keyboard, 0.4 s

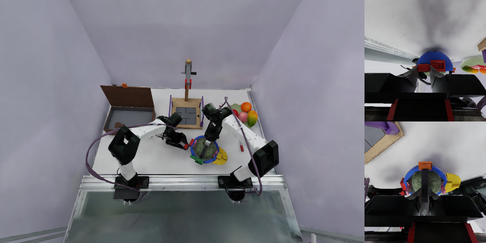R 176 819 356, 4 99 13, 89 3 -45, 18. L 28 883 330, 43 88 -22, 45 0 89, 33. Camera 973, 1 87 50, 100 -2 0

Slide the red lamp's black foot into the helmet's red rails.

R> x18 L> d1 x33
